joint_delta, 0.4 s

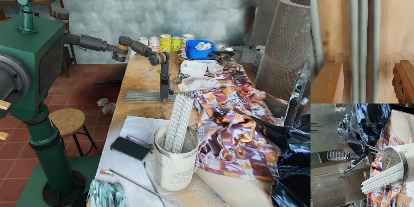R joints 157 11 120 144 106 -89 -33, 182 -495 497, 92 0 -39, -39 -2 -92, 72. L joints 1 82 -10 -59 -70 87 -46, 555 247 18, 0 0 -100, -7 -100 0, 22. Camera 469 -833 772, 3 81 -58, 100 -3 0

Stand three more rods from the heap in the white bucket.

R500500500500500500500499 L504501502504502494503492
